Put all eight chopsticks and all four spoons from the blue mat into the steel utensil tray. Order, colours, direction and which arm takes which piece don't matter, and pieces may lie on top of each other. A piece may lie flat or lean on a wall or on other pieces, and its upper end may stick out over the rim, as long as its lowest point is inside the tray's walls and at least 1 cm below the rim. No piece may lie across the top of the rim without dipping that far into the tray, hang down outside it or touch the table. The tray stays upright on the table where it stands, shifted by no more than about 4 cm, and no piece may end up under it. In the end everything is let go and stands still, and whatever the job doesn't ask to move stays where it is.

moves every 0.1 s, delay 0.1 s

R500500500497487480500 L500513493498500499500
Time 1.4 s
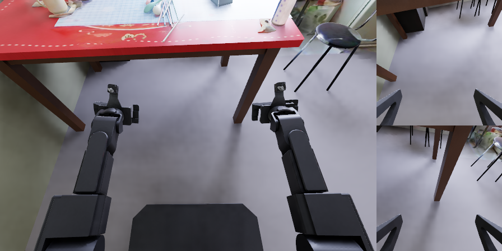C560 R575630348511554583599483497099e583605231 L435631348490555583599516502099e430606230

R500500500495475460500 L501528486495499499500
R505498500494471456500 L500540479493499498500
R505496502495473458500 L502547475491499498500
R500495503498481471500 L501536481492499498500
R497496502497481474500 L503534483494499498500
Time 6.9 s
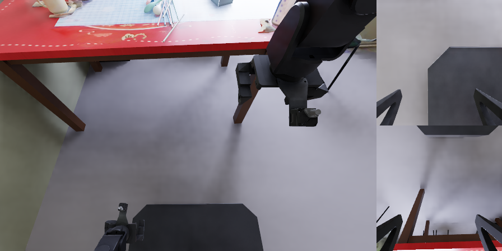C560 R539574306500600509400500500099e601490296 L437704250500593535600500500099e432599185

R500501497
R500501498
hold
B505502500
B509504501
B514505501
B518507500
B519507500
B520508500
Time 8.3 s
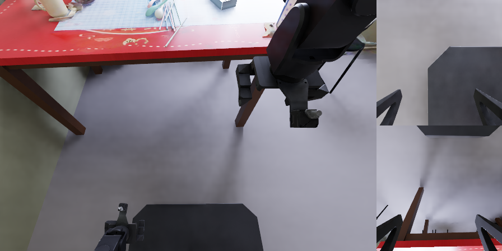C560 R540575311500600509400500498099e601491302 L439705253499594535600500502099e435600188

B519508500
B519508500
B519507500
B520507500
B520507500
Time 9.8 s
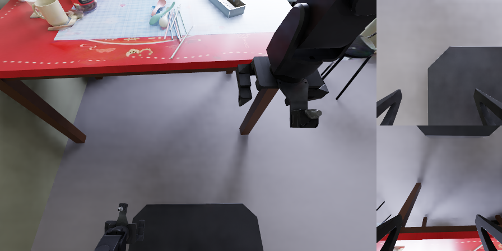C560 R538570311500600509400500498099e599486303 L437700253499594535600500502099e433594187

B520507500
B520507500
B520508500
B519508500
B519508500
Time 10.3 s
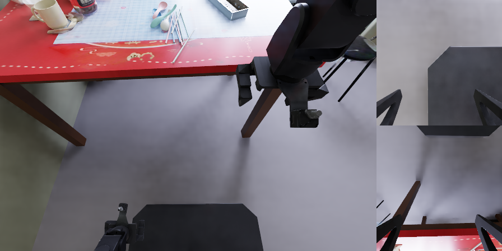C560 R540574307500600509400500500099e601490297 L437704251500594535600500500099e432598186

B519508500
B519508500
B520508500
B520508500
B520508500
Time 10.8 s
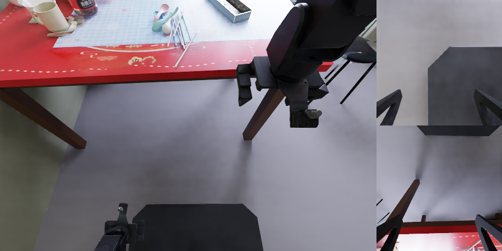C560 R540574307500600509400500498099e601490298 L438704250499594535600500501099e434599185

B520508500
B520508500
B520507500
B519507500
B519507500
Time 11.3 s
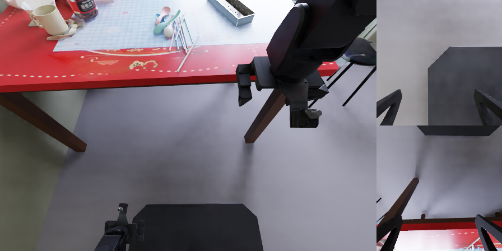C559 R542573309500600509400500499099e603489300 L440703253500594535600500501099e436598187

B519508500
B519508500
B520508500
B520508500
B520508500
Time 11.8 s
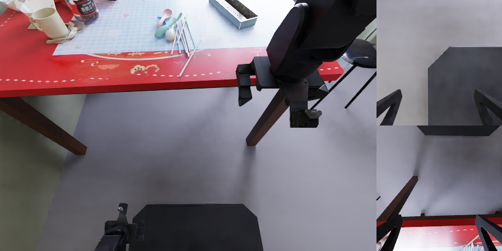C560 R540574307500600509400500499099e601490298 L438704250500594535600500501099e433598185

B520508500
B520508500
B520508500
B520508500
B519508500
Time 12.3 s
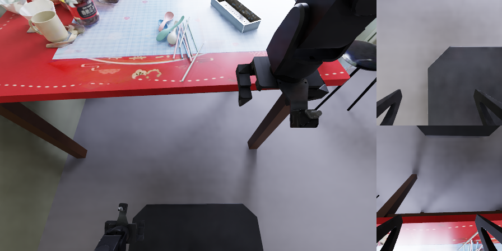C560 R539575308500600509400500499099e600490299 L437705251500594535600500501099e432599186

B519507500
B519507500
B519507500
B520508500
B520508500
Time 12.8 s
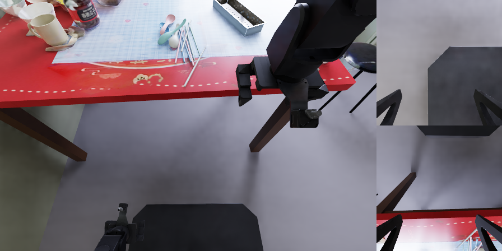C560 R541573307500600509400500500099e602489298 L438703251500594535600500500099e433598186

B520508500
B520508500
B520508500
B519508500
B519508500
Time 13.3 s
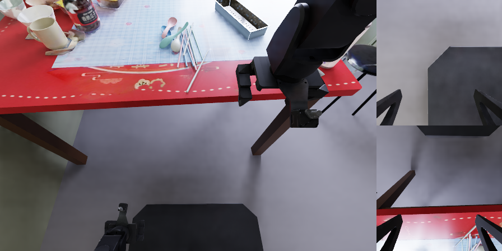C560 R541574308500600509400500499099e602490299 L439704252500594535600500501099e434598187

B519508500
B519507500
B520507500
B520507500
B520508500
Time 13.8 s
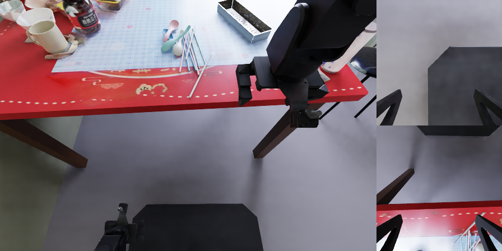C560 R540576306500600509400500498099e602492297 L439706249499594535600500501099e435600184

B520508500
B520508500
B519508500
B519508500
B519508500
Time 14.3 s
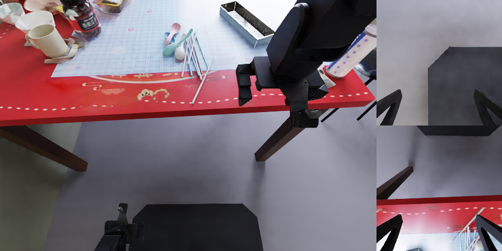C560 R538577307500600509400500498099e599493299 L437707249499594535600500502099e433602184

B519508500
B520508500
B520508500
B520507500
B520507500
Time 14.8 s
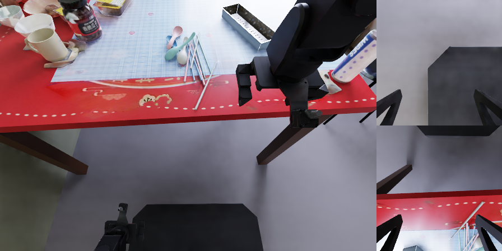C560 R534575311500600509400500499099e595490301 L432705255500594535600500500099e427599189

B520507500
B519508500
B519508500
B519508500
B520508500
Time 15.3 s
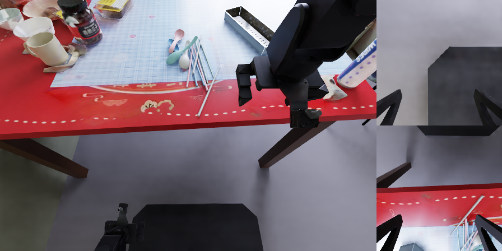C560 R540574309500600509400500498099e601490301 L439704252499594535600500501099e435599187

B520508500
B520508500
B520508500
B520508500
B519508500
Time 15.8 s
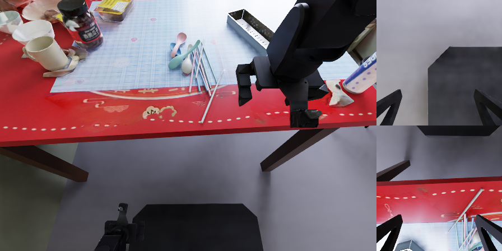C560 R540575309500600509400500498099e602490300 L439705251499594535600500502099e435599186

B519508500
B519507500
B520507500
B520507500
B520508500
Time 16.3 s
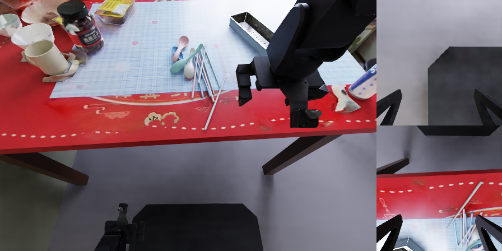C561 R540575306500600509400500498099e601491297 L438705248499594535600500502099e435599183

B520508500
B519508500
B519508500
B519508500
B519508500
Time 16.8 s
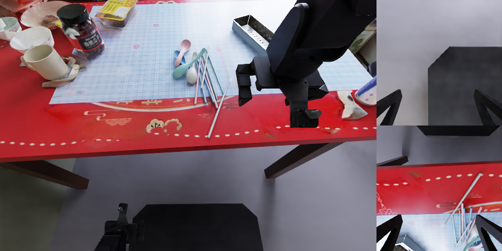C560 R537574306500600509400500498099e598490298 L435704249499594535600500502099e432599184

B520508500
B520508500
B520507500
B520507500
B520507500
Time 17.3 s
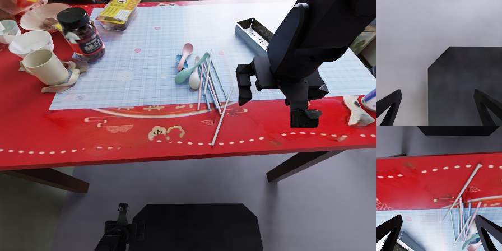C560 R538578310500600509400500499099e599494301 L436708253499594535600500501099e432602188

B520508500
B519508500
B519508500
B519508500
B519508500
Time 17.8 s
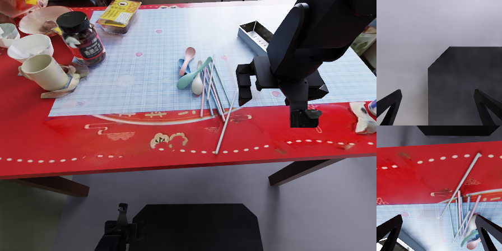C560 R540575307500600509400500499099e601490298 L438705250500594535600500501099e434599185

B520508500
B520508500
B520508500
B520508500
B520507500
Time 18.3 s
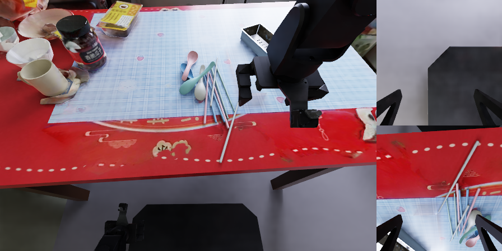C560 R542575308500600509400500499099e603491299 L440705251500594535600500501099e436599186

B519507500
B519507500
B519508500
B519508500
B520508500
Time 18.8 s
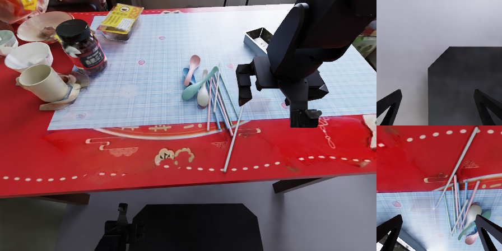C559 R540572312500600509400500500099e601488303 L438702256500594535600500500099e433597191

B520508500
B520508500
B520508500
B520508500
B520508500
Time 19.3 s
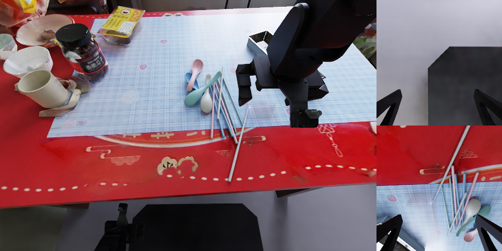C560 R544573310500600509400500500099e605488300 L441703254500594535600500500099e437597189

B520508500
B519508500
B519507500
B519507500
B519507500
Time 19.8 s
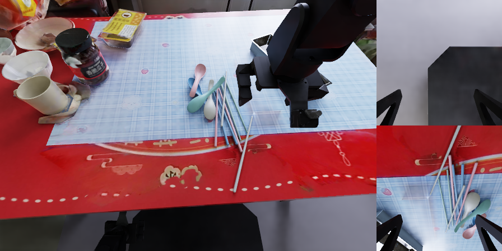C561 R541576305500600509400500498099e602492297 L439706248499594535600500502099e435600183

B520508500
B520508500
B520508500
B520508500
B515506500
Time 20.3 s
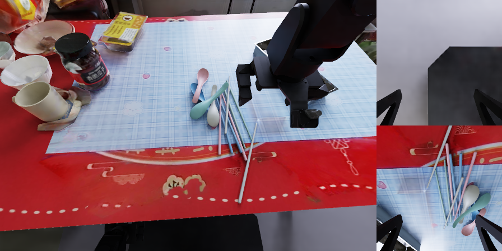C560 R540574307500600509400500499099e601490297 L438704250500594535600500501099e434598185

B510504500
B506503500
hold
hold
hold
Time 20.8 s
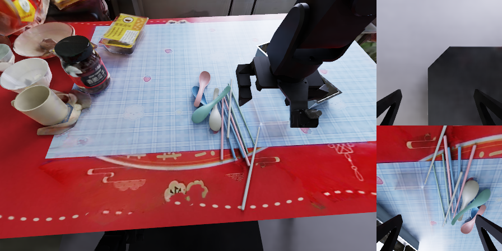C559 R541574307500600509400500499099e601490299 L439704250499594535600500501099e435598185

hold
R494508509500503500460
R489516519500505500460
R484524524499507500460e473506517
R485526526499508499460e471505516
R490522524499508498467
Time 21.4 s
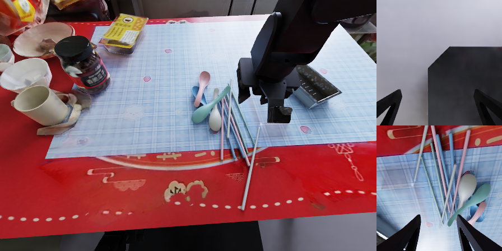C559 R535581314501600508400500505033e595493303 L439704250499594535600500501099e435598185

R490523524500508499483
R492526517499507499500
R492524514499506500500
R493518512499505500500
R497510508500503500500e491503504
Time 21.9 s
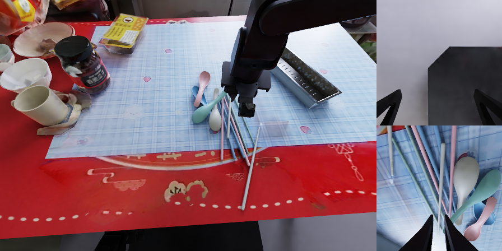C559 R531591323501600508401500515015e587499308 L439704250499594535600500501099e435598185

R498510504e493502503
R501511501
R500511502
R499511502
R500511501
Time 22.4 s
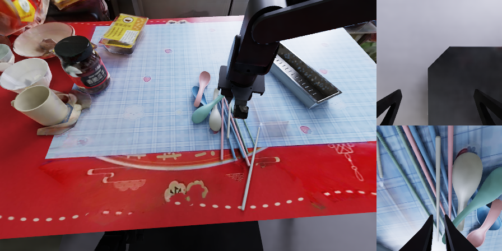C559 R530595323501600508401500516015e585501309 L439704250499594535600500501099e435598185

R499509502
R500509502
R499509502
R500506501
R499504501
